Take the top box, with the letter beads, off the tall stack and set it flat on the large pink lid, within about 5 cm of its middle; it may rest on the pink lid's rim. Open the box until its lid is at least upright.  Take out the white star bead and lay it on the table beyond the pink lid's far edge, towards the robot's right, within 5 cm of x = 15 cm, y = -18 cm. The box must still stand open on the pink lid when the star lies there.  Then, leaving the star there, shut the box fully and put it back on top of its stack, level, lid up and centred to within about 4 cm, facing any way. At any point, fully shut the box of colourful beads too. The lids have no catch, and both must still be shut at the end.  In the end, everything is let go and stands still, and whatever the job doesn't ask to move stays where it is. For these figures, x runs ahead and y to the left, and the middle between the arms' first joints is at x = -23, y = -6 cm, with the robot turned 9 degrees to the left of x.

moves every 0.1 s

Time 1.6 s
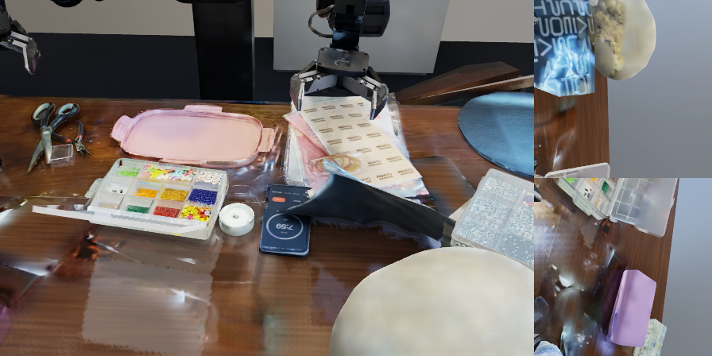C539 R389609441521560423403502476107e400601552 L526608415483527405402497517107e541603550

R504503494498498500494 L507499498502500500500
R508507488497496501494 L514497496504500500500
R516515478494493501480 L528490492506499500500e526499479
R521519469491490501484 L538488489508499500500e533498470
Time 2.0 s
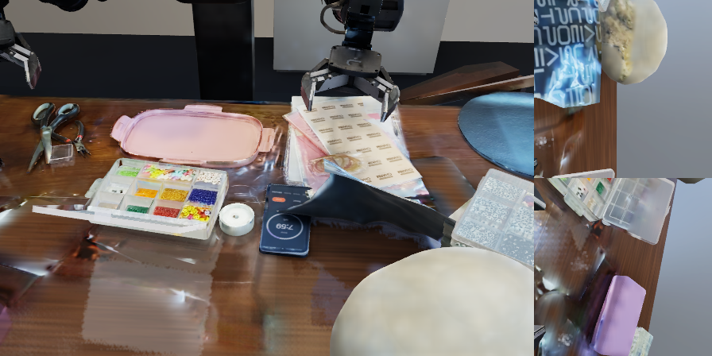C539 R392611436524556420405498470098e401601552 L530609414481534408402493517107e545603546

R526525463491489500471e487499494 L554483484511498499492
R527526460490488501479e477498488 L561481481513498500492
R525527460490487503469 L567480475512498500490
R527527459490487502479 L566484474513498500494
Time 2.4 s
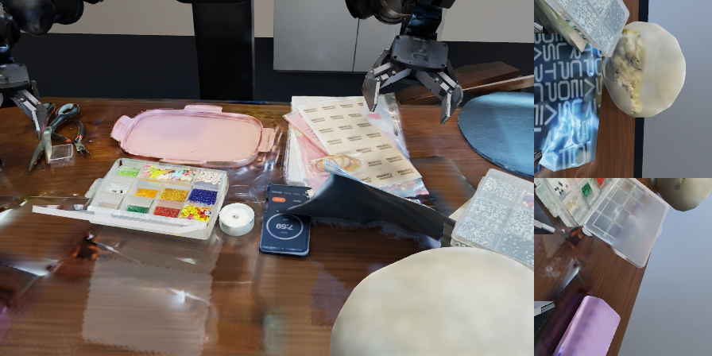C539 R402620420537543418411490455064e396601548 L552605408482552416402490515098e558600526

R528525458489487501469e483501465 L563490472514498500493
R527524457489487502479e482499458 L561493470513498500495e547458453
R524525459490487503471 L554497472512498501494e542455462
R525522458490488502480 L551500475512498500500
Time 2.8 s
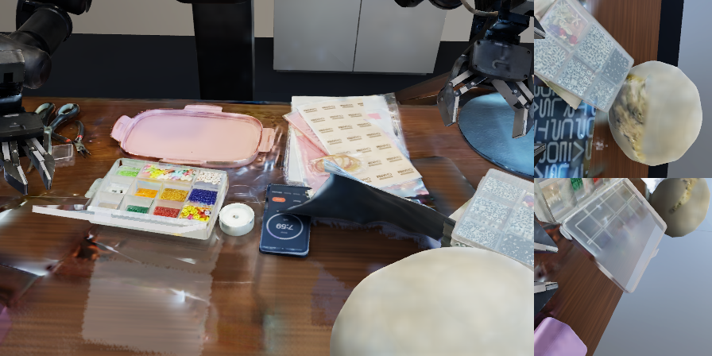C539 R414631401553529420423478441024e391602531 L578605397483569430402486510090e576584506

R521518464491490502480 L538501480510499500500
R518514469492491502489 L532500483508499499500
R512510477495494501487e498492464 L522500488506499500500
R509507483497496500493e498492471 L517499491504499500500
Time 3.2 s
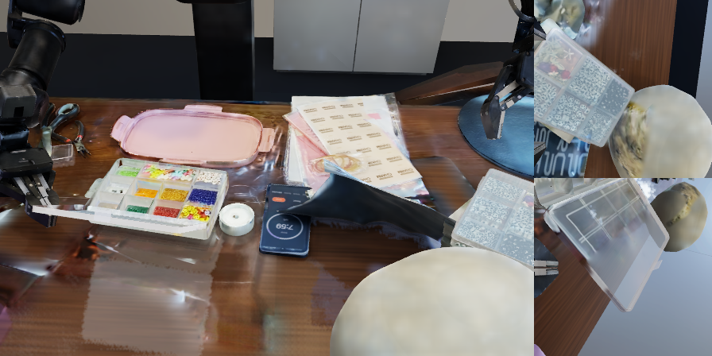C539 R421636392560523424429471435002e392600515 L588606391483576437402484508089e582572497

R504503491 L508498495e507486496
R501501496 L504498498e506492500
L504499500
hold
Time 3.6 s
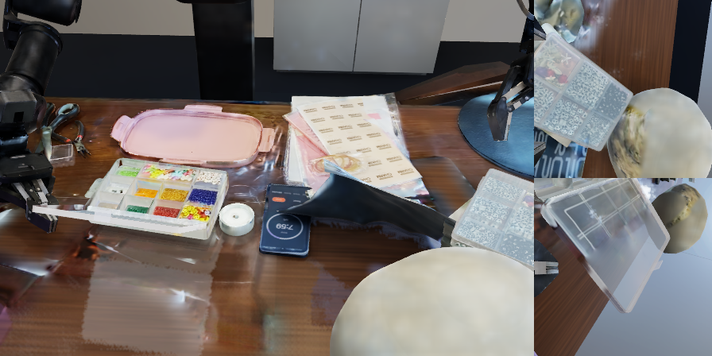C539 R421637389562522425431470434000e392599511 L590605390483577438402484507089e584569496

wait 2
R506503494499499501500 L503503493500499501500
R511506488 L504506486500498502500
R520509478498498502500 L505511474501496505500
R525511472496496503500 L506514464502494506500
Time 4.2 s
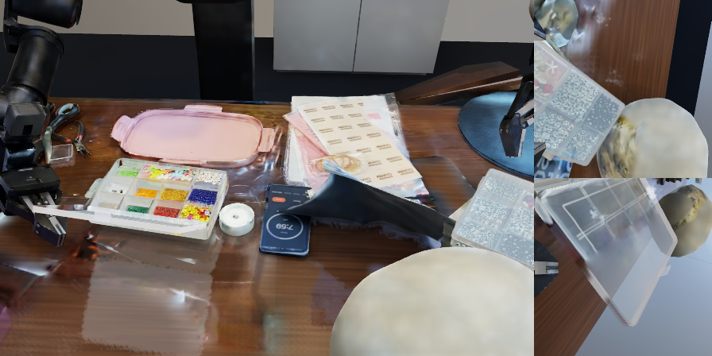C539 R426641384563522426433466433000e395597503 L593609383483577438402480502089e581566489

R522499475494495505500 L505513463502494506500
R516487479493494507500 L503511464501494506500
R509469492490490510500 L500515478501496504500
R504458503488486512500 L493518490
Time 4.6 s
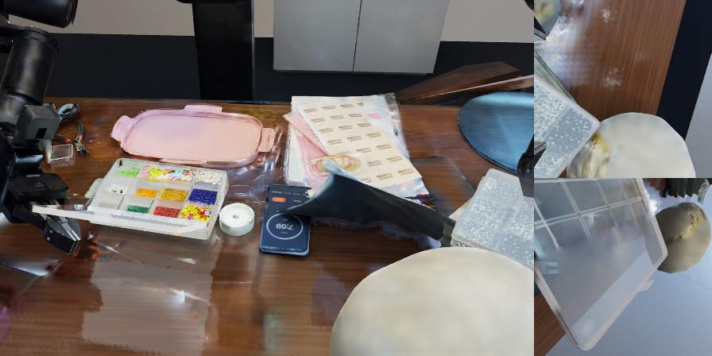C539 R432633379569522431446452431000e395592493 L595615372483577438403475495089e574558477

R501453518486484512500e467498516 L492517501
R504456530487482512500e465497520 L489514506
R508466543488481512500 L490508512
R509471548488483510500 L491504517
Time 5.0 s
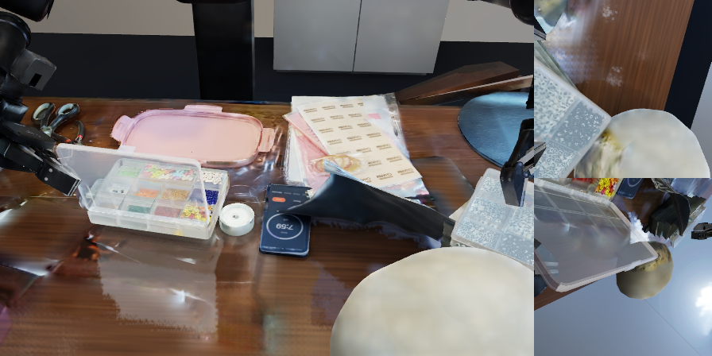C539 R435616391581522446473432432000e383591501 L591619374483577438403474495089e574563480

R510486554489485510500 L493502519
R510494557489486510500 L492503520
R509511555491487511500 L490504519
R508522551491488512500 L489503518
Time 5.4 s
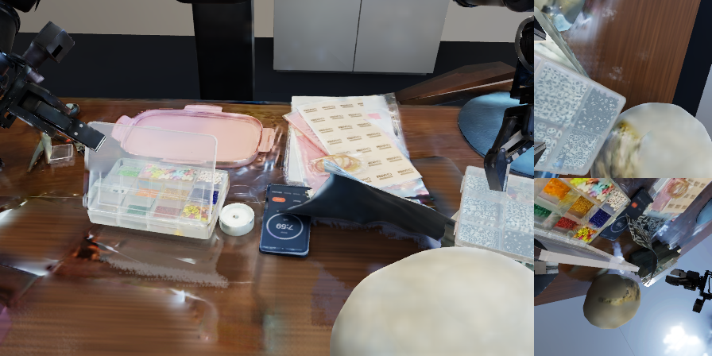C539 R439615412587528459498419441000e375591512 L588619381483577438403475495089e576571488

R506530542493489512500 L487503516
R505533534495490512500 L485503515
R504533525496492512500 L486501513e504509514
R504532521496492512500 L490498511e505505512
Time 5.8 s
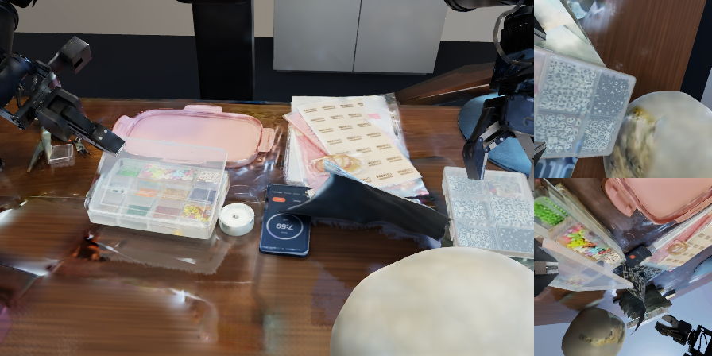C539 R441628425586540468520416449000e372590516 L583618386482577438404474495089e576575493

R502524516496493510514 L500490508
R498517513496493508506 L501481505
R487497517495495505511 L501479505495503496495
R479480522494497503507 L499480505491507492495
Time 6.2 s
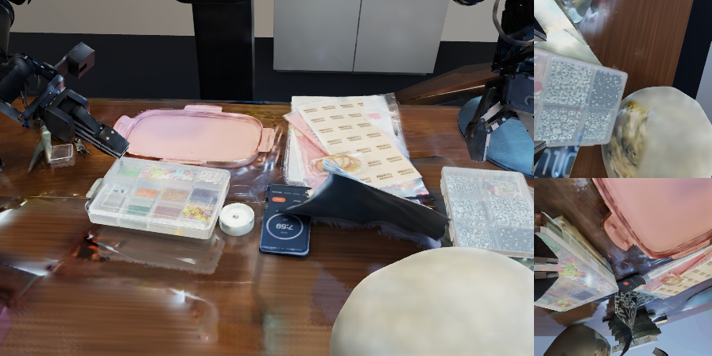C539 R439631431584546472532416457009e369588519 L583611388483574435403478499086e579575497

R473477533492497503520 L495492512488511487491e521504541
R471483543492497504515 L493498515484513483494e523504552
R470493555492497505523 L492506520484515480491
R470499562492496504516 L489508521484516480494
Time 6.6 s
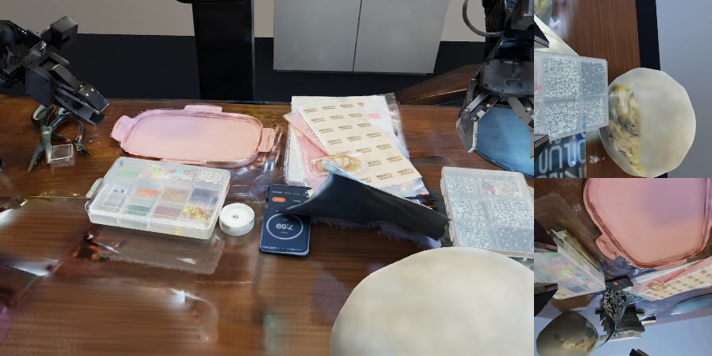C539 R428624448583546469538412471034e359580535 L581607392487559420402505520076e587576515

R473502560493496504521 L489505521483517480491
R475502553494498504513e501488552 L489506521484517480494
R481500543496499502514 L490506521484516480491
R485501534497499501508 L490506520483515481494
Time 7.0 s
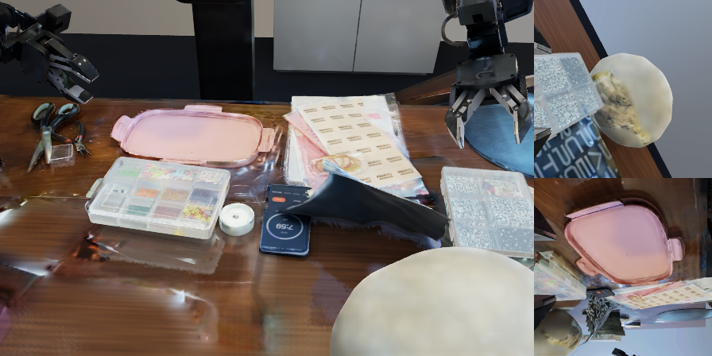C539 R419624467583547469543412481054e359576553 L577605397482539410416541535067e591574531

R489500523497499501508 L490506520483515481491
R493499516 L492506519483515481493
R497500508 L493504518483515480491
R499500503 L494505517483515480494
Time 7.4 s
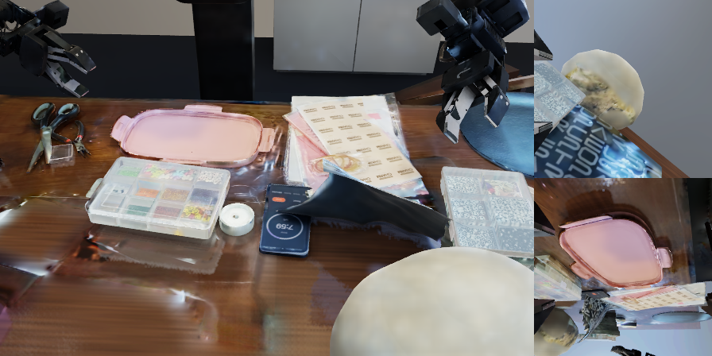C539 R416624472583547468543412482060e360575559 L572604404469520407441573535056e591573538

L494505516483515481491
L495505514483514481494
Re496495501 L497511509482514481494
Re496494501 L498518505482514482500
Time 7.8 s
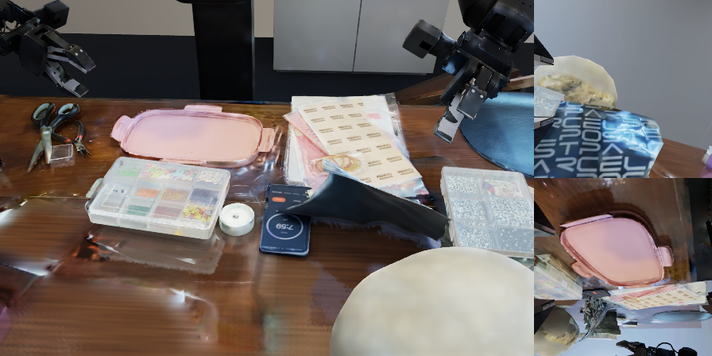C539 R416623472583546468543411483060e360574559 L569608410452507412473594522048e591573533

L501525500485512484500
L502527496486511486500
L502523494488509489500
L502518493491507492500
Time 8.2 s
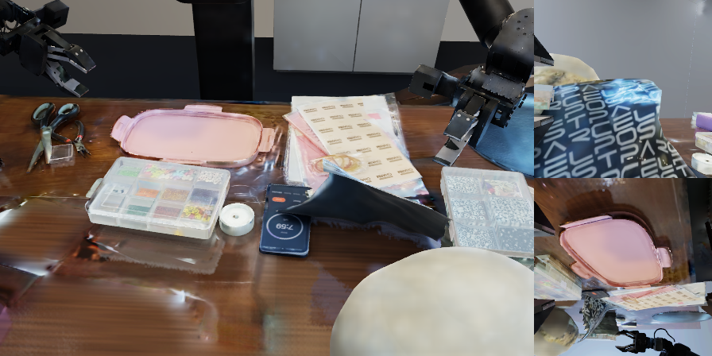C539 R416623472583547468543411483060e360573559 L570619411440501420494600506047e588576520

L500511494493505494500
L500508495495503496500
L499504497497501498500
L499501498
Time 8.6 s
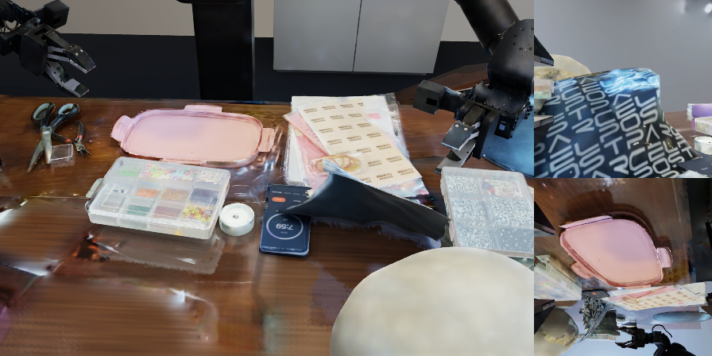C539 R416623472583547468543411483060e359573559 L570622409437500423500600500047e586576513

hold
hold
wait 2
L499500491
L498500484
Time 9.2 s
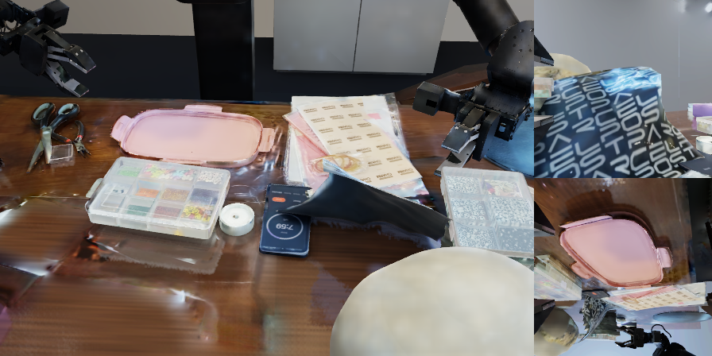C539 R416623472583547468543411483060e359573559 L570622408437500422500600500047e586577512

L497497484
L498496486500500500493
L498498488500500500493
L498498489
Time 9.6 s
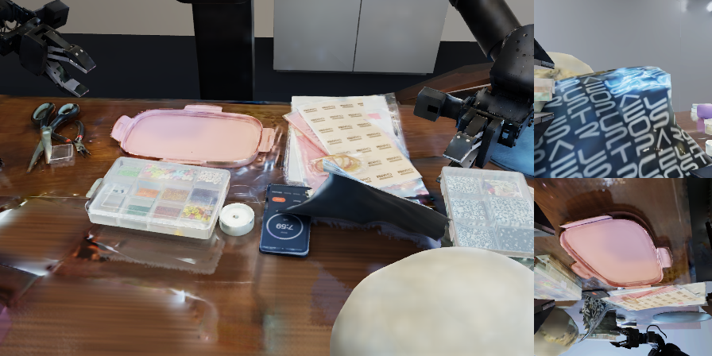C539 R416623472583547468543411483060e359573559 L569622403437500422500600500042e584576506

L498499491
L498499492
L497498492
L497498492
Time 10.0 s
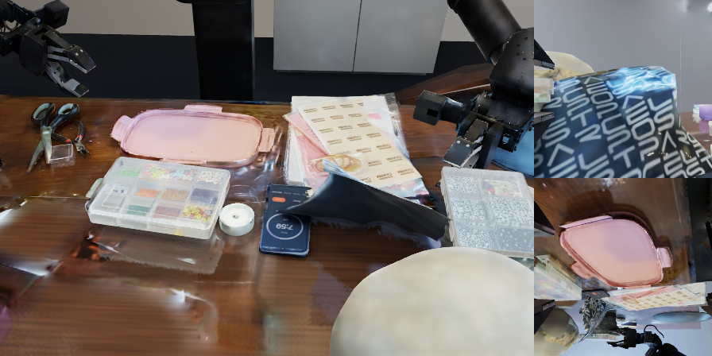C539 R416623472583547468543411483060e359573559 L568621399437500422500600500041e582576502

L498499494
L498499496500501500460
L499499499500501500460
L500499499500500500473
